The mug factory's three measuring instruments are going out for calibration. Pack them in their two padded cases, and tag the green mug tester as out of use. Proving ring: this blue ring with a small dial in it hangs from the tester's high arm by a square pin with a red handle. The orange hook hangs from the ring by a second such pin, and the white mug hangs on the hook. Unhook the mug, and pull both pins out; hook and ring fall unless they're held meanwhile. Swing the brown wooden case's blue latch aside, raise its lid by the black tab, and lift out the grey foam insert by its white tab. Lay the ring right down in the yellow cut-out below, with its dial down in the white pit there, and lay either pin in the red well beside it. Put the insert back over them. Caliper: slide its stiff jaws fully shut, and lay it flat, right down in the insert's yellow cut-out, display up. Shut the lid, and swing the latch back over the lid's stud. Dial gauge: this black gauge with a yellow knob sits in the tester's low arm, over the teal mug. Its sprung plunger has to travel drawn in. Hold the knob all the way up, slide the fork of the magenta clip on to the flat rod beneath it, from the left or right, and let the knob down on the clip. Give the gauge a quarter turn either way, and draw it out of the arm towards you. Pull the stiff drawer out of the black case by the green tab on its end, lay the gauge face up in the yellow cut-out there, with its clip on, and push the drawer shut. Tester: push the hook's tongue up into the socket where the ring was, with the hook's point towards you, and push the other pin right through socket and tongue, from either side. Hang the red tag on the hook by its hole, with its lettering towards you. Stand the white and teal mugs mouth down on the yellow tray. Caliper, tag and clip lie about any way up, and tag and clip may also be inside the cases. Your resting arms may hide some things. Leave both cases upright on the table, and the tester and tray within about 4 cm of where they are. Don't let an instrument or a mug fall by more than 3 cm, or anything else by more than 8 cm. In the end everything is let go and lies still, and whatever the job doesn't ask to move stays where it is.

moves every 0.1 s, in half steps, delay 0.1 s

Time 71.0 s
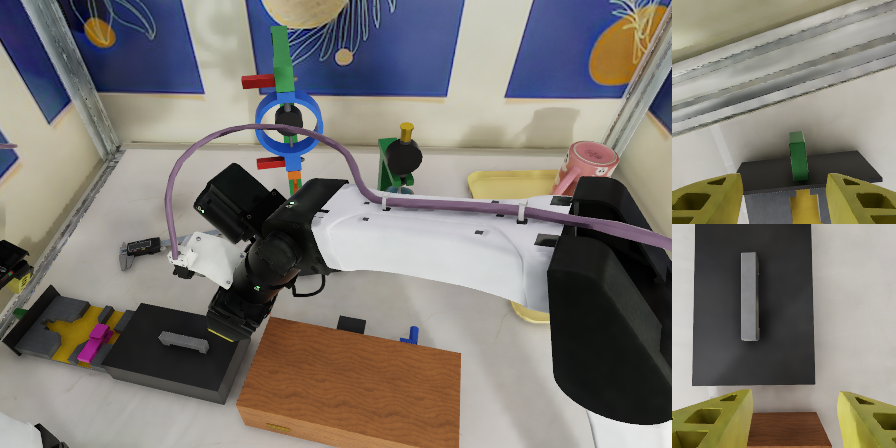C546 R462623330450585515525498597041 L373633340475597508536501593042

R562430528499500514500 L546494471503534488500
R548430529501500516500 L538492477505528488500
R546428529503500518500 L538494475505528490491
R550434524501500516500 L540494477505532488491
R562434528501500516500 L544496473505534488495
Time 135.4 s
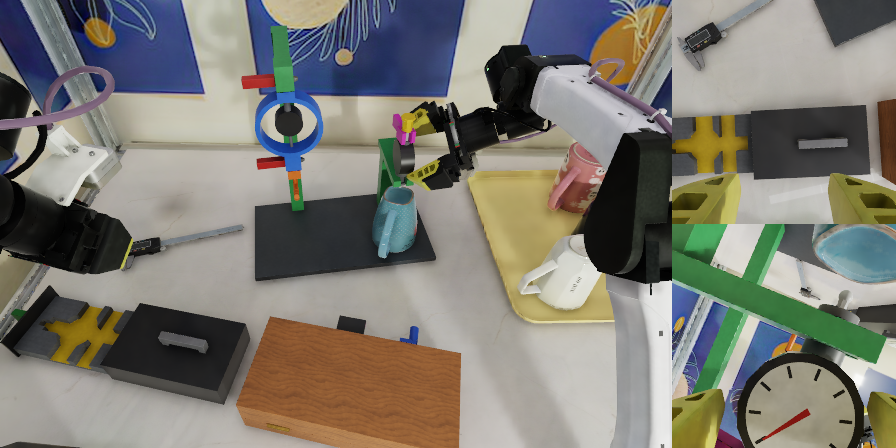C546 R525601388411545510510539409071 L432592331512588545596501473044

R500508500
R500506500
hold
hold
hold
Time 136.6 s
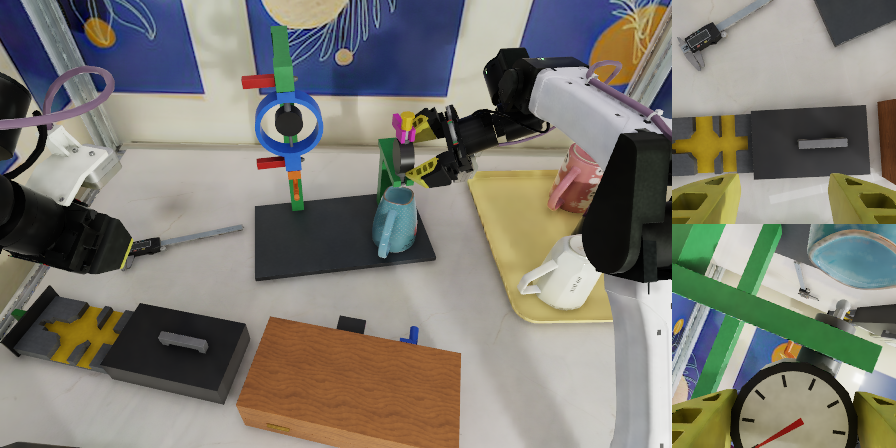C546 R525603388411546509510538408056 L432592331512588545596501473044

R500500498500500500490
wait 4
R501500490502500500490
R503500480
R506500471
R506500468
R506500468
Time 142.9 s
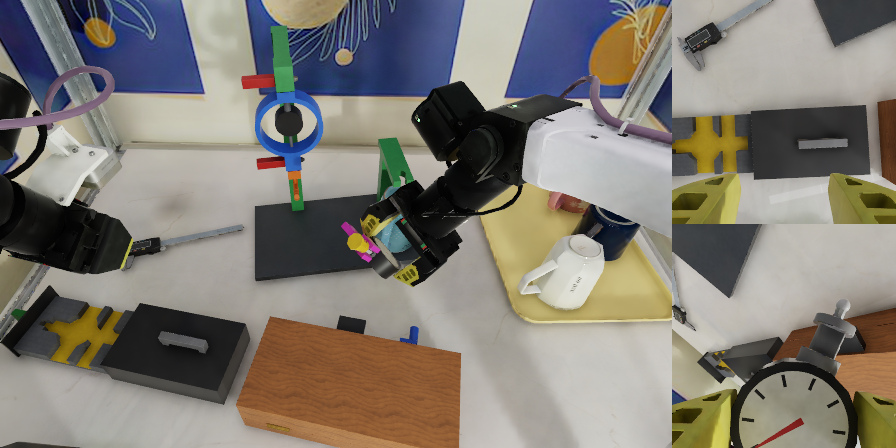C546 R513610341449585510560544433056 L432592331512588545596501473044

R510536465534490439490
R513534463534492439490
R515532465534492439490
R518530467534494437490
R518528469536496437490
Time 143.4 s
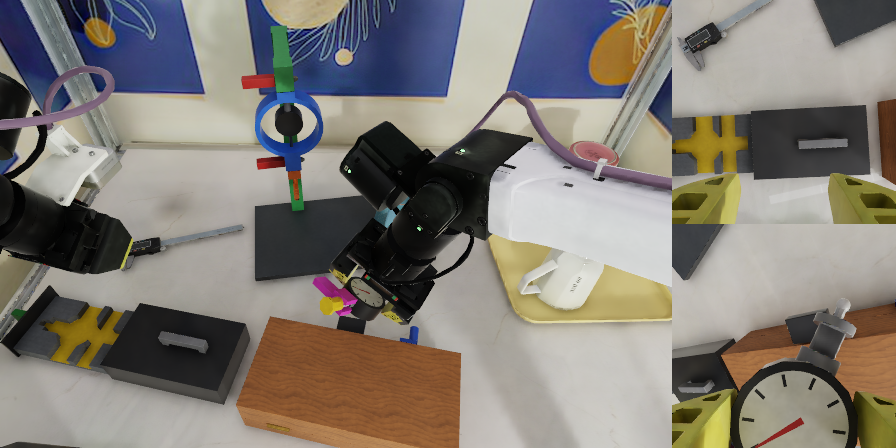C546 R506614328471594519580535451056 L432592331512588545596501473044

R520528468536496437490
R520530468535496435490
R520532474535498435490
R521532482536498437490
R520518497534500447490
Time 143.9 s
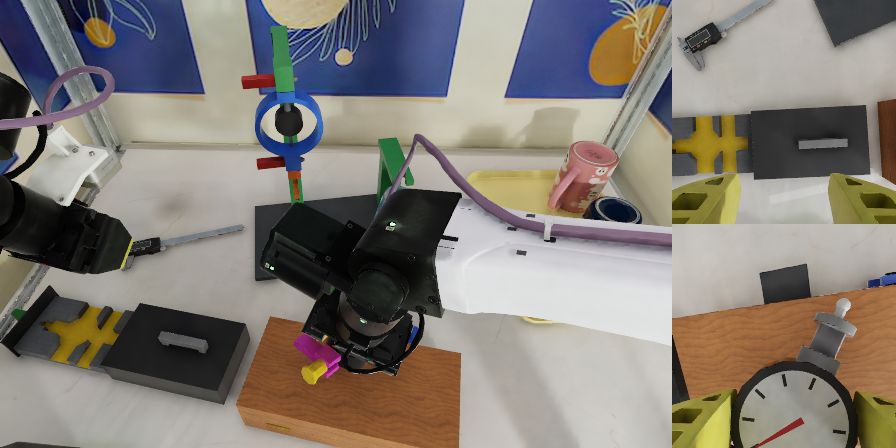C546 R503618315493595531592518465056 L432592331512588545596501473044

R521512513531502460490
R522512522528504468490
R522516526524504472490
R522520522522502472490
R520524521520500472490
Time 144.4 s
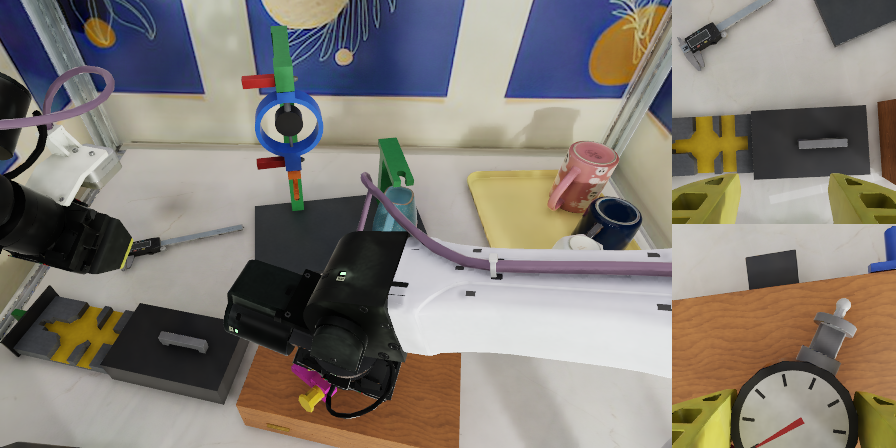C546 R502621311504592539594510467056 L432592331512588545596501473044

R519528519520500472490
R519532517518500473490
R519528519518500473490
R518522521518500477490
R518516525519500479490
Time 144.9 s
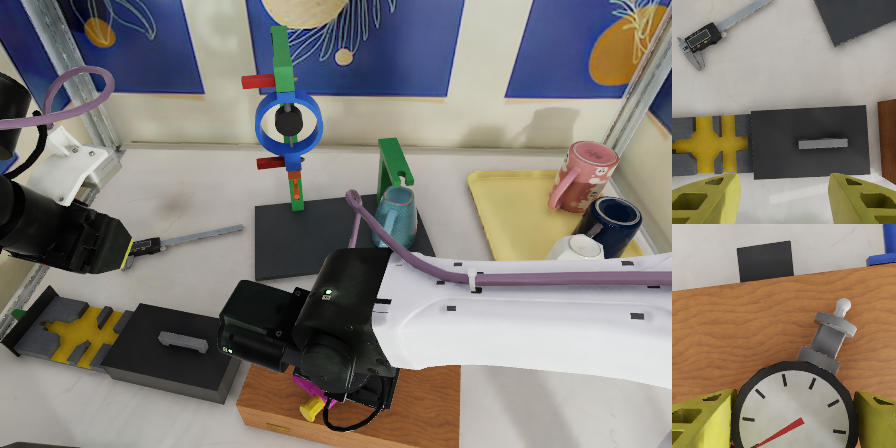C546 R502624310507592540595506468056 L432592331512588545596501473044

R518514525519500479490
R516512525519500479490
R516512525519500479490
R516508523517500483490
R514498521515500487490
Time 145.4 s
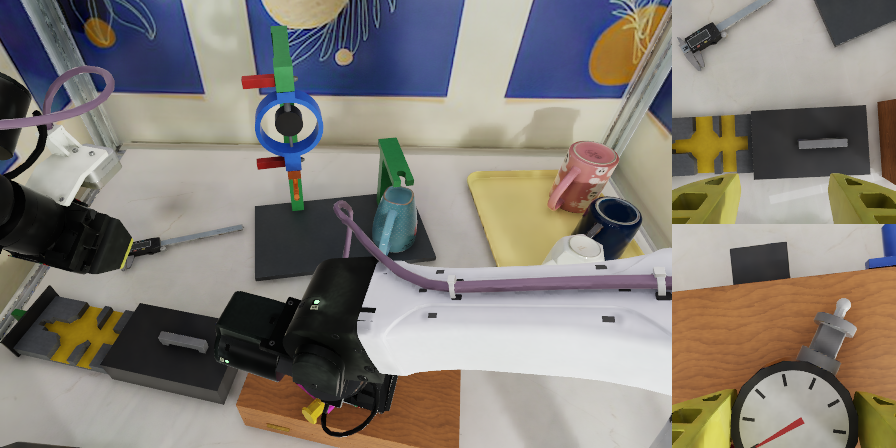C546 R503626311511590542595503469056 L432592331512588545596501473044

R511492517513500491490
R511494511510500493490
R508496505504500496490
R506498502
R506500500
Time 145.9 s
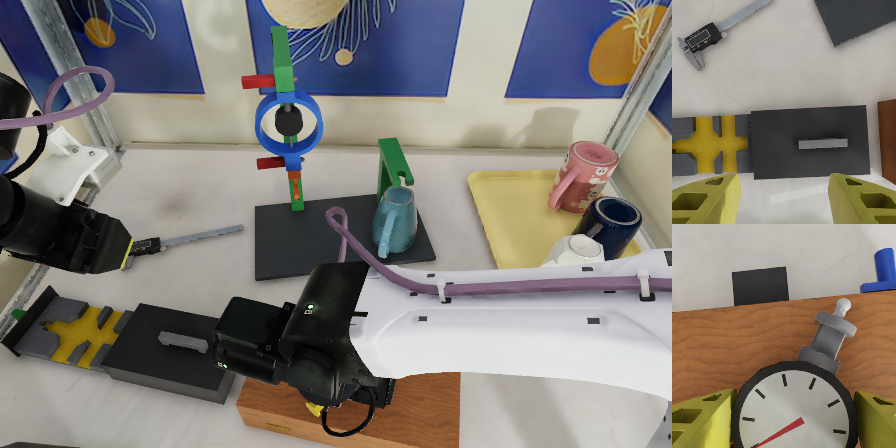C546 R504625313514587547595501469056 L432592331512588545596501473044

R506500498
R504500498
hold
hold
hold
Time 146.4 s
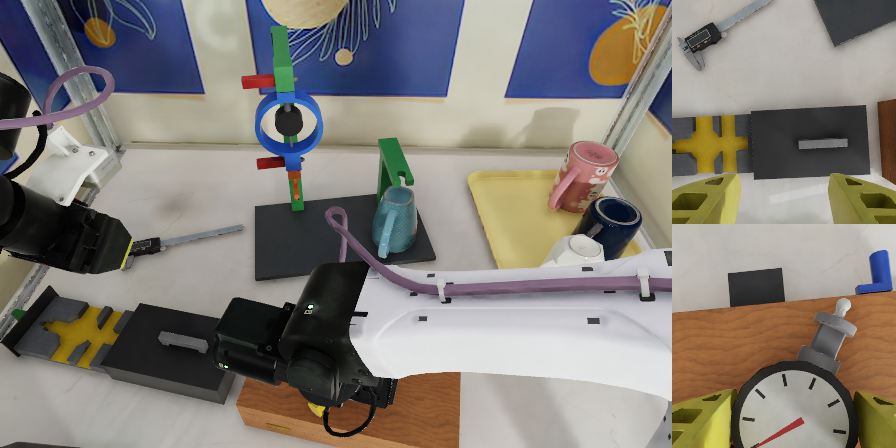C546 R504625313515587547595500469056 L432592331512588545596501473044

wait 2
R496510500
R494518500500500502490
R494524502
R494528502
R488526503
R486520505502500506490
R486520505502500506490
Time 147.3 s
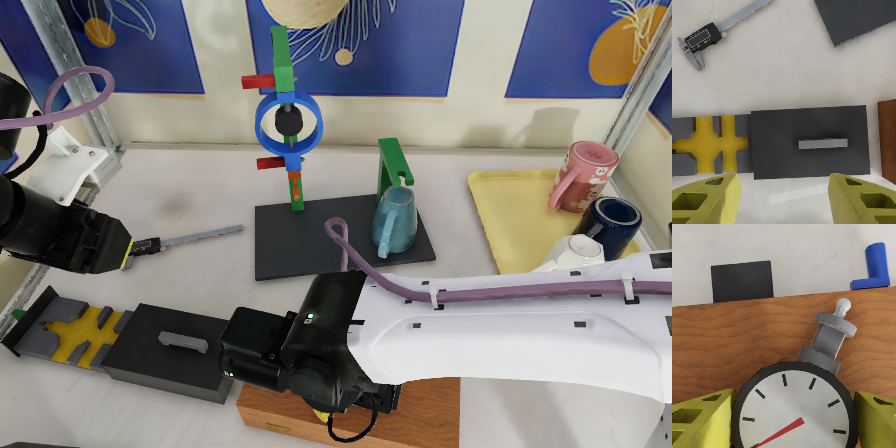C546 R506628313517587547595498469056 L432592331512588545596501473044

R488522503
R490520503
R488514503
R486510505
R486510505
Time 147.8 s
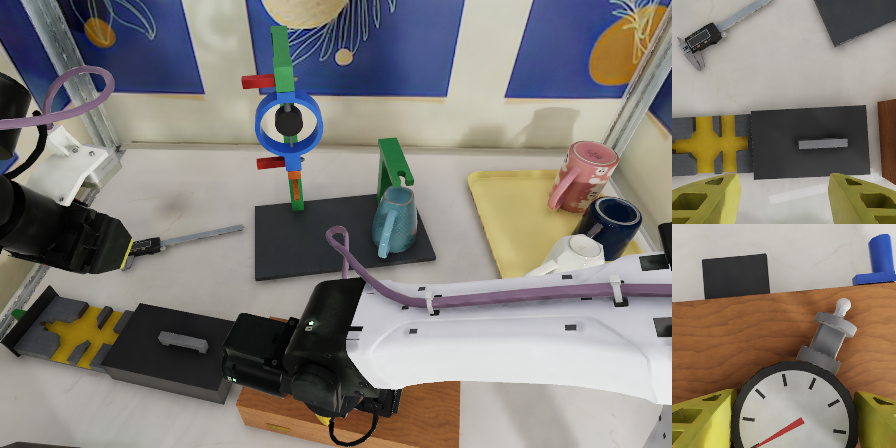C546 R506631313518587547595498469056 L432592331512588545596501473044

R486510505
R486508503
R488508503
R490508503
R492508501
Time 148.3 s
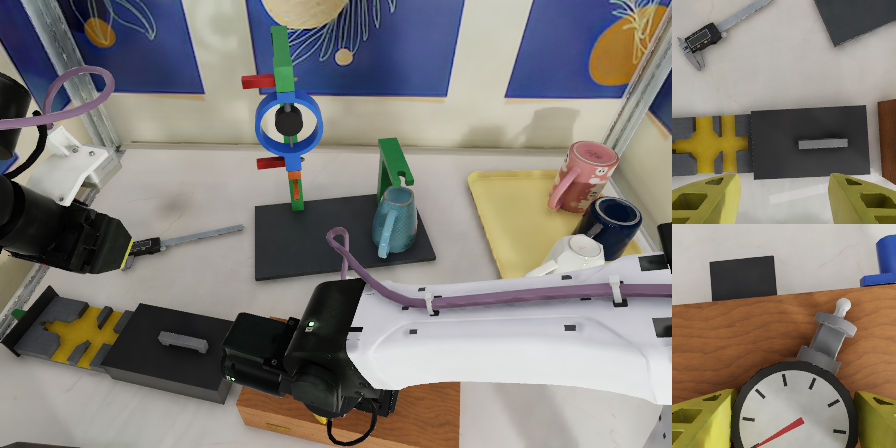C546 R505631313516586548595499469056 L432592331512588545596501473044

R496508498
R498506500
R500502500
R500502500500500500518
R500504500500500500518
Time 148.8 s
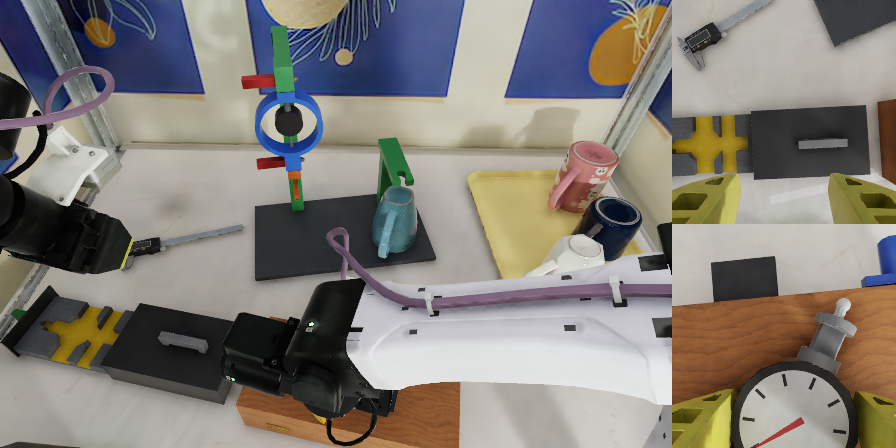C546 R505631313516586548595500469058 L432592331512588545596501473044

R500502500500500500513
hold
R504496498
R504496498
R506488496 L523506480496502498532
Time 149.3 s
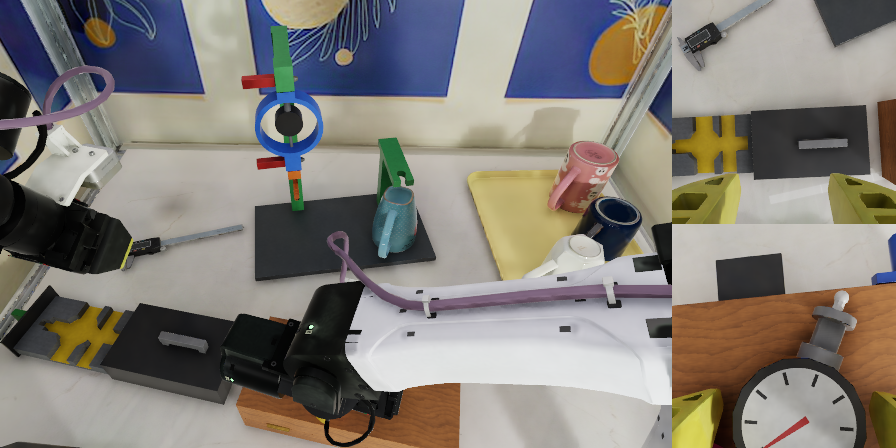C546 R504632314515586548595501469072 L432592331512588545596501473044

R508480493498500496500 L543512461492504497532
R509472491498500494500 L562518441487506493517
R509472491 L536518447488498497500
R504454494 L526526438484494499500
R500438496502498500500 L527530432482494501500
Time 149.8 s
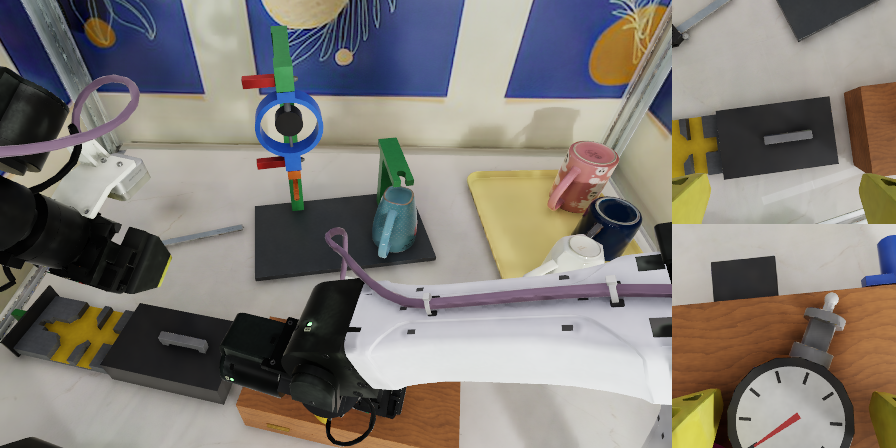C546 R505630313517586548595499469072 L442592325519588543594496466076

R496422500504498502500 L538534417480498501500
R500436498 L517528437484494503500
R516448527508494501500 L510528439484490505500
R530460554512490499500 L509530435484492507500
R538462579516488499500 L520532420484500507500
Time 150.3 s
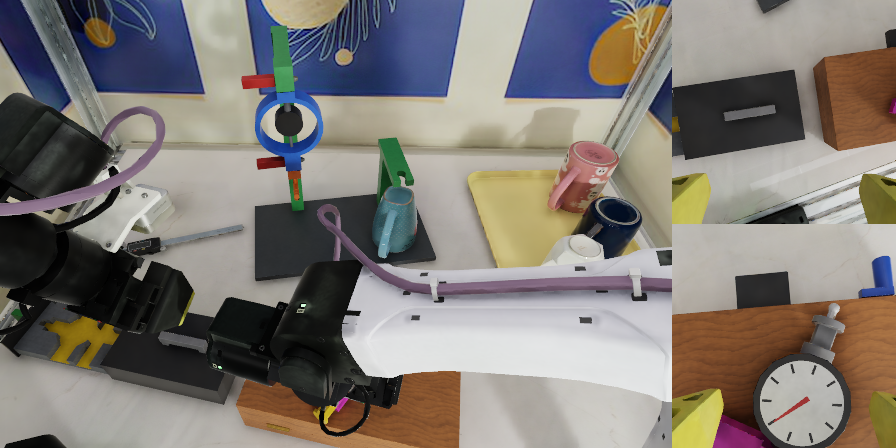C546 R505624315516586549596499471072 L452595313523591534592492461076

R529468574516490501500 L507528435487496509500
R520470577518486503520 L510524447491496511500
R516470581518482503520 L521522452491498515500
R519468593520480505510 L534522447491504517500
R514464581520486505500 L521520464495500514500
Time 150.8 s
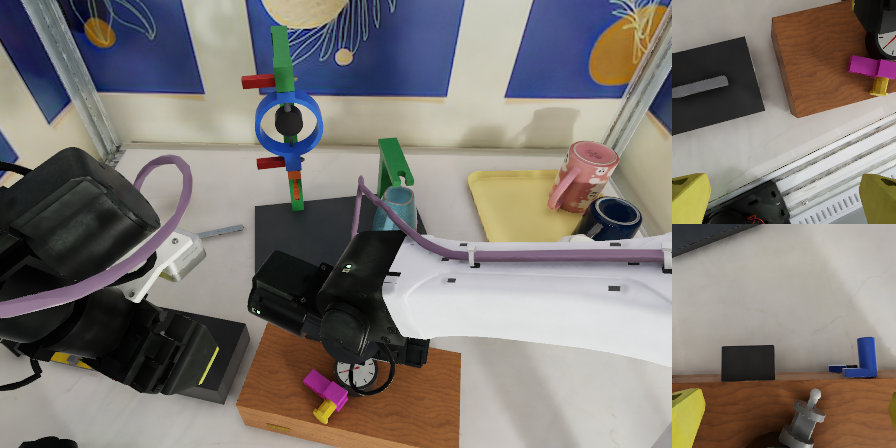C546 R511624327516583554597497475092 L459597301525593527587490453076

R510462581521484507500 L531514486497498514500
R510464585522482504500 L542506499501500512500
R517464597525480506500 L562500502501508512500
R512462581523484506500 L552496504502506506500
R506456582523482506500 L557502514502508504500
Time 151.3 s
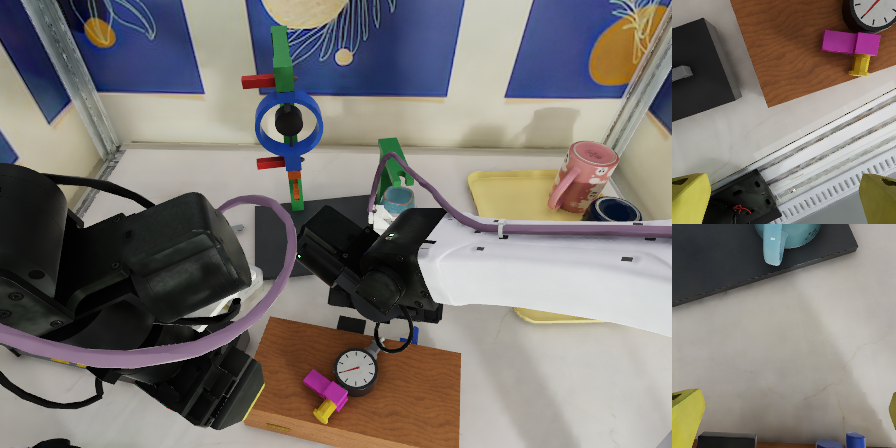C546 R517624342515579560598496481092 L470601297517596520585496448076

R502454588525482508500 L562504520502508504500
R511456599527482508500 L576510525502512506500
R508460582523484508500 L564510519502512504500
R500460580523480510500 L560514522500516502500
R496460586523478510500 L560514524500516502500
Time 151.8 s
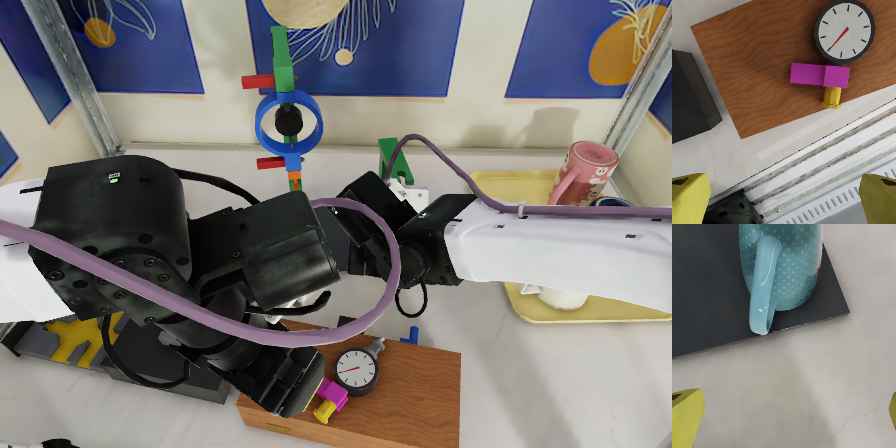C546 R523623356512573567599495487092 L482604300513597519583499444076

R503460598523478510500 L572522529498518504500
R500464584521482509500 L558520524496514502500
R489480575519482507500 L556526526496514502500
R481492568515482507500 L554526524496516502500
R481496568515484509500 L558528526496516502500
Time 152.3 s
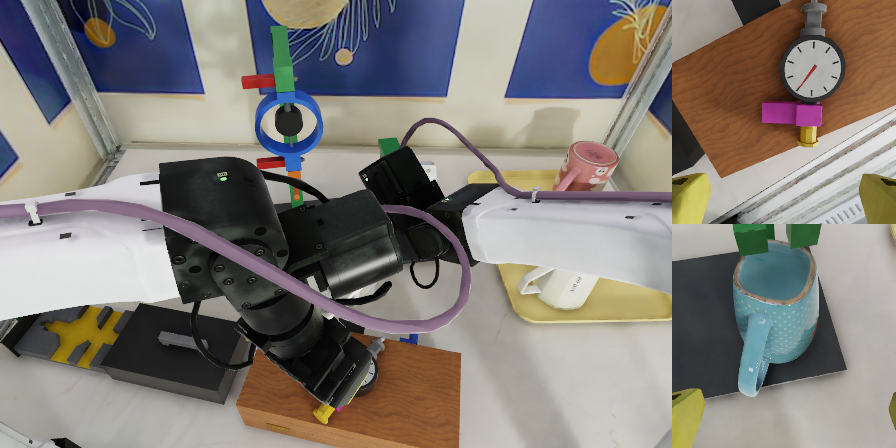C546 R527622368508568573600496493092 L493609304512598517578501438076

R487490565515488511500 L552530522496514502500
R482476551515490511500 L531518514496510500500
R477466540515492513500 L521518511498508500500
R476462532515492513500 L515520509498506500500
R478460532515494513500 L515526509498506502500
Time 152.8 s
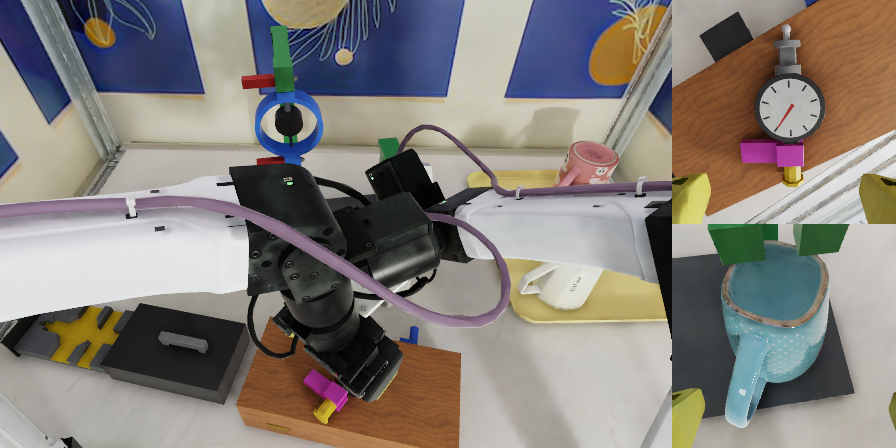C546 R527626373506568573600495496092 L501613307512598515575500434076

R480462530513494511500 L511528507496504502500
R480464530513494511500 L506530506496504504500
R484466527511496511500 L502530504496504504500
R487474521509498507500 L500534504496504506500
R493486511504498504500 L498538502496504506500
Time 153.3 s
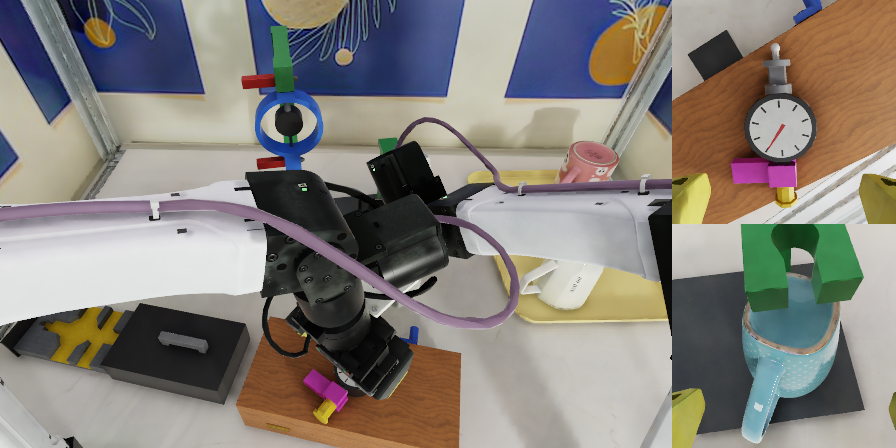C546 R525622376502565576600499498092 L504615309515598515574499433076

R496496502 L494534502495504508500
L490530501495502508500
L490524499495502508500
L490522499496502506500
L490522497496502506500
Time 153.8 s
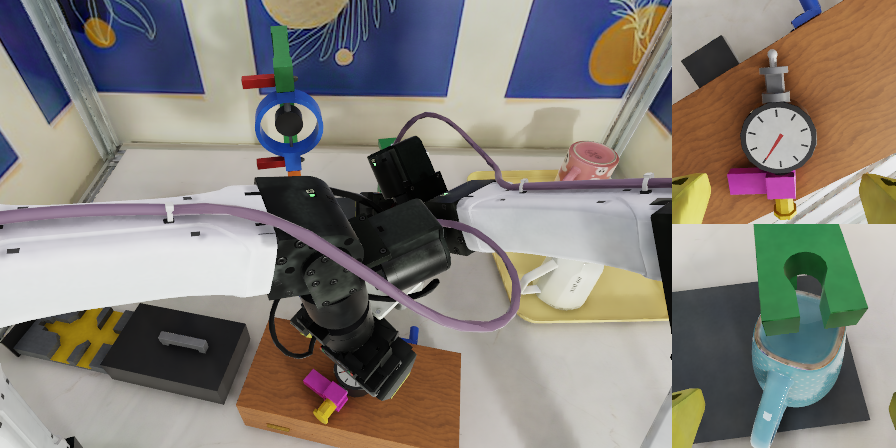C546 R524621377500564577600500499092 L505617309515598515574499432076

L490522497497502508500
L490518497497502508500
L492512499496502506500
L492508499
L492504499
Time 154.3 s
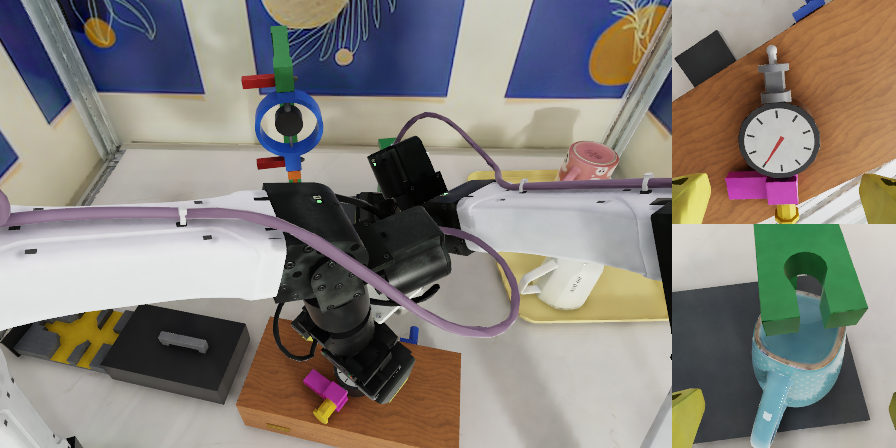C546 R524621377500564577600500499092 L505620309513598513573500432076

L494502496
L496500498
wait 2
R501510512500500500500 L500506504500490498500
R500518524502500502500 L503514508500480496500
R501524536 L507526510502482496500
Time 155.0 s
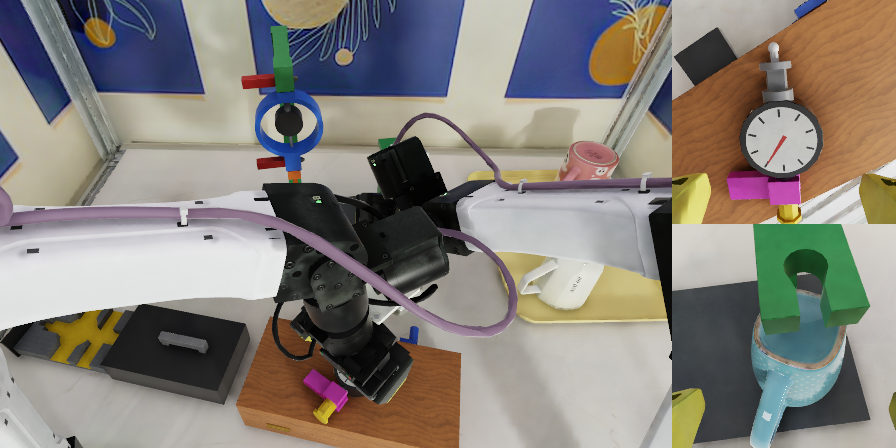C546 R525622378501565576600500499092 L504621309512598513573500432076

R497520542 L511534513502484494500
R493510543506500506500 L517536515504490494500
R491504541508498505500 L519534517504492494500
R490502535506498506500 L519526515504492494500
R492496525506498504500 L517516513503492492500
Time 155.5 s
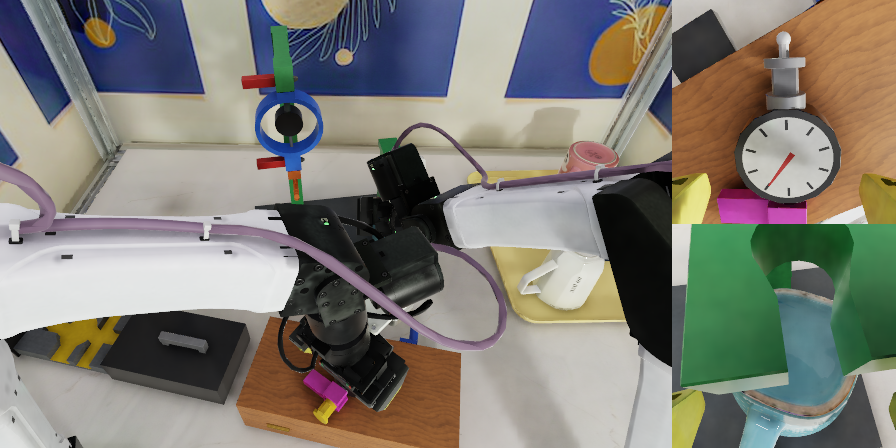C546 R525629383502566575600499498092 L503627310510599512576501435076

R494496523506498504500 L513512511504492494500
R493496521506498504500 L511512511504492494500
R496500522504500504500 L509514509504494496500
R498504522 L507518510502494498500
R496504522 L507518510502494498500
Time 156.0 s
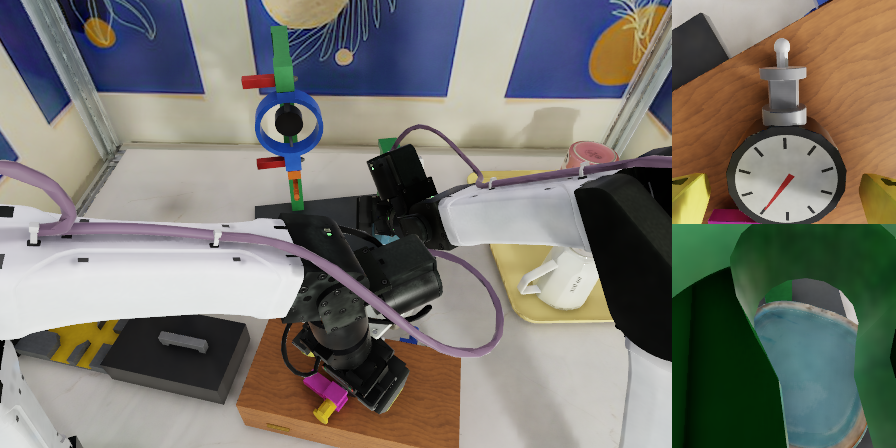C546 R525631386502565576600499498092 L504630310510599513576500435076

R495500518 L507514510502494498500
R495494514 L507508508502494496500
R497494510 L509502507504494496500
R497494510 L509500507504494496500
R497494510 L509500507504494496500
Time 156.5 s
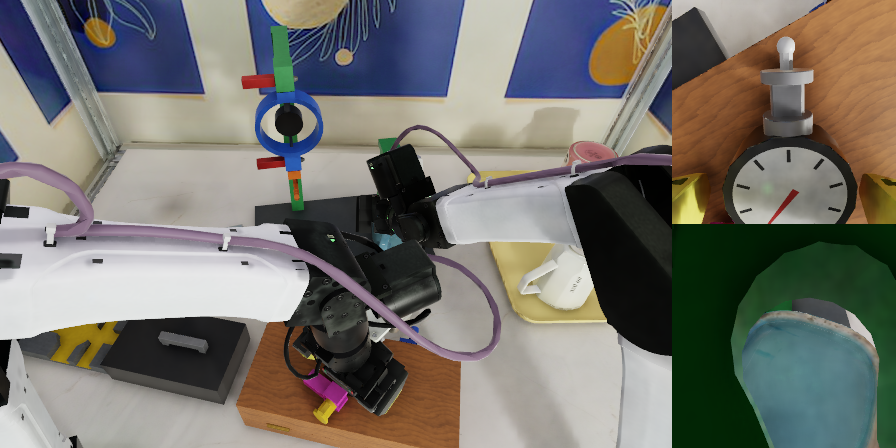C546 R525632387502565576600500497092 L504632311510599512576500436076

R497494508 L508500505502494496500
R497496508 L506500506502494498500
R496496504 L502500504
R498498504
hold
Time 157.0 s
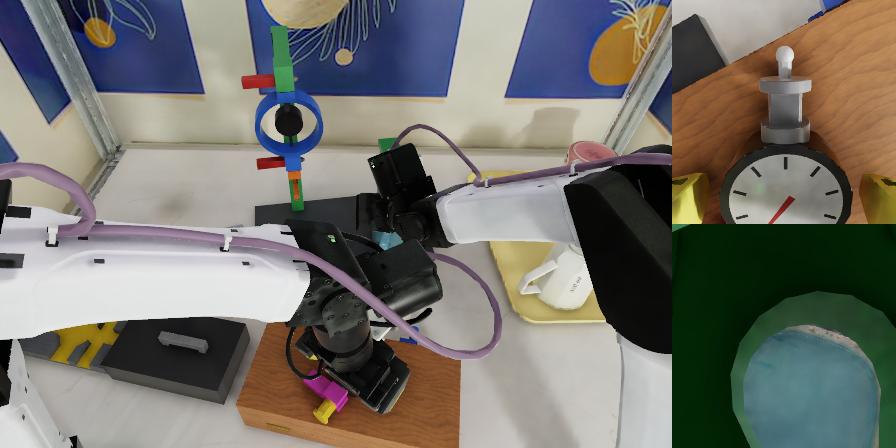C546 R525631388501564577600501498092 L505633311511599513578499437076

hold
hold
hold
hold
R500500498500500500462 L500500502502500500469
R500500498500500500462 L500500502502502500469
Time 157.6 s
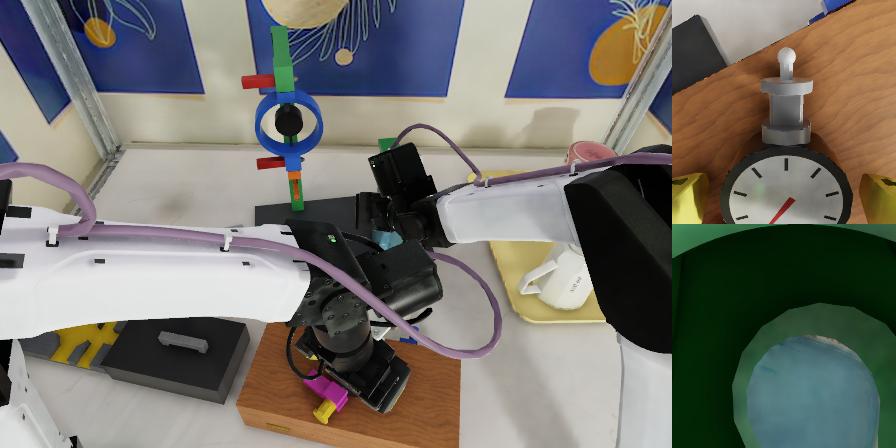C546 R525631389501564577600501498083 L505633311511599513578500438069

R500500500500500500481 L500500502502502500484
R500500498500500500483 L500500500500502500491
R500500498500500500483 L500500500500502500491
R500500498500500500483 L500500500500502500491
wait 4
R500494498 L496470506500498500490
R502488498 L493440511500494500490
R502486498498500498490 L491428515500494500490
R502478498 L474434534502482498490
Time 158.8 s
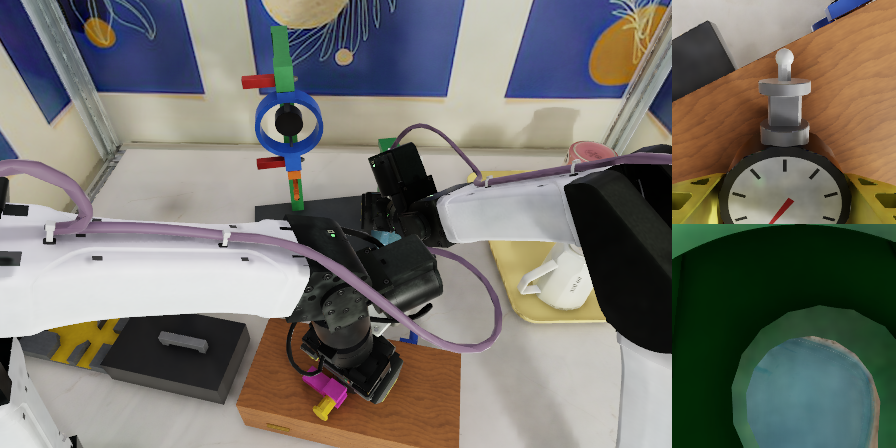C546 R525631389501564577600501498072 L505630312511598514579500439056

R502470498 L451456550500472500490
R502468500 L443468550500470500490
R500468500502500500490 L438468553500464498490
R500468502 L435470547502462496490
R500466502 L438472537500466496490
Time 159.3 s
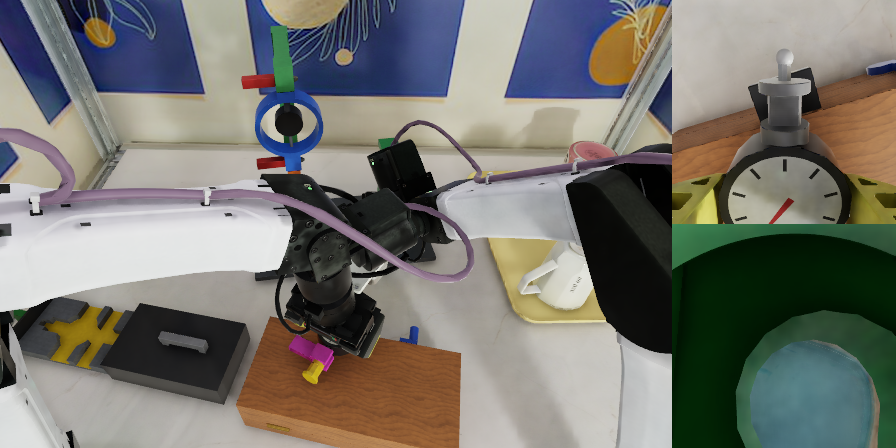C546 R525631388501566576600500498072 L498627324508598515588500452056

R501464480504502502490 L432476537500462496490
R501462458504502504490 L433478539502460496490
R502462450506504504490 L438480533502464496490
R507462433504502502490 L436478535502462496490
R507460427 L434478535504460494490
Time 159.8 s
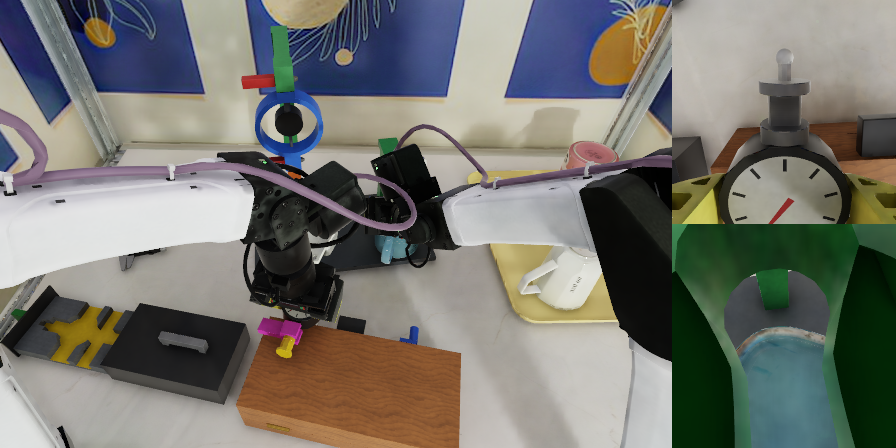C546 R526631383501566575600500499072 L485628334504599516597501475056

R507460435506500500490 L440478530504464494490
R537456451506500498490 L442478526506466494490
R564452469506498496490 L446476524506466494490
R584448476506494494490 L440478524506464494490
R593438485508492495490 L436478527506462494490
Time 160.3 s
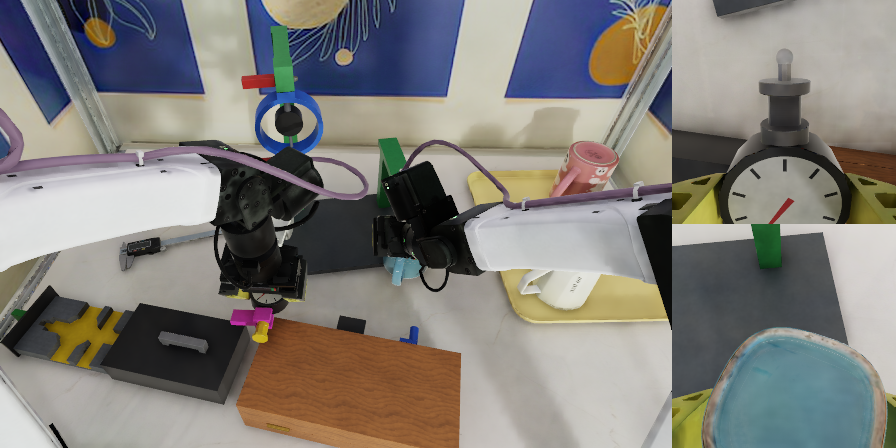C546 R531630373500568573600498502072 L473629340500599515600501495056

R589432490510490495490 L436478525508462493490
R577430486508486497490 L437478523508464493490
R545442489508486499490 L459476515508474493490
R546448497508488501490 L459476513508474495490
R554454504508490501490 L455478513508470495490
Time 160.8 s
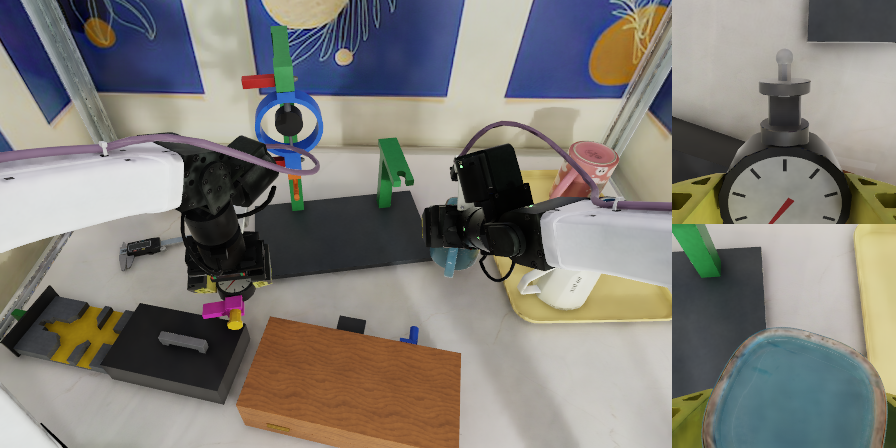C546 R549623372501568574600495504072 L461629345497599515599501515056

R571452509508492503490 L441480514508464495490
R555452506510494501490 L455480511510472495490
R545458515512496503490 L456480507510472495490
R544464527512498505490 L454480507510472495490
R555468540515500507490 L441480510510466495490
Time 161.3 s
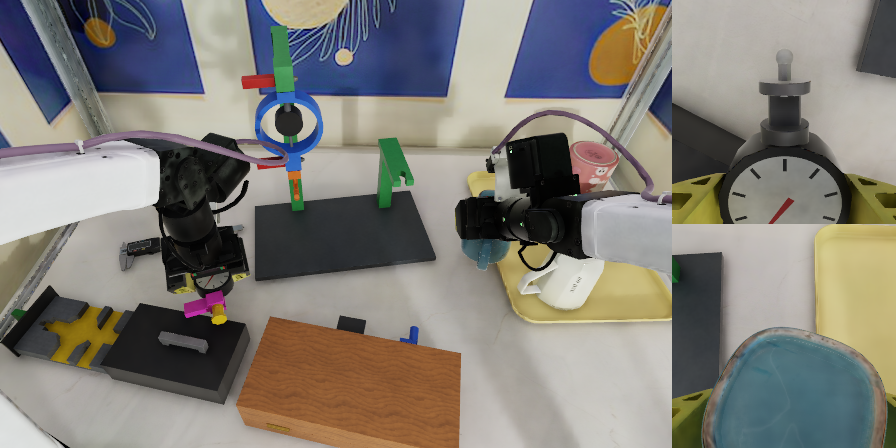C546 R562622374501569573600496503072 L451630347495599515595501531056

R547468539514502505490 L454478507510472495490
R542474549516502503490 L456478505510472495490
R539472561518502505490 L454480503510470495490
R549472573522504504490 L442482502508466495490
R543462565524504504490 L456482501508472495490
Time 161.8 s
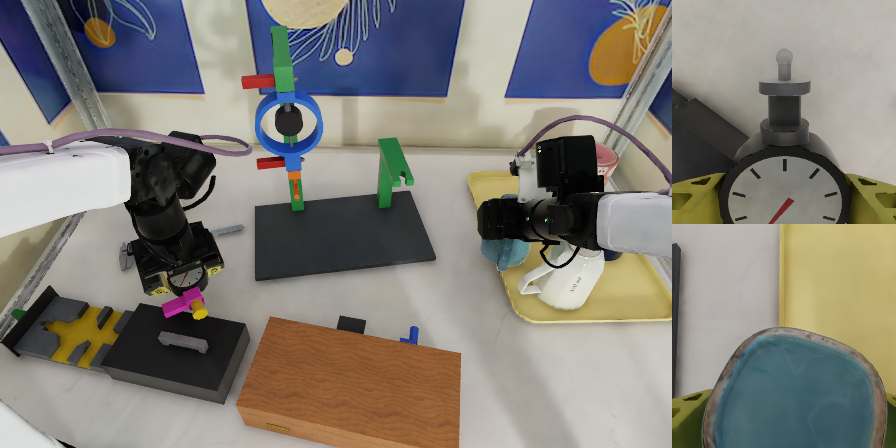C546 R573627377503571570600497498072 L441631348492599515588500548056

R547466561524506502490 L460480499508474497490
R548480559520506503490 L456482497510472497490
R559492564518508505490 L444482496510466497490
R546488551516506503490 L456480497510472497490
R523476534516502503490 L449482494510468497490
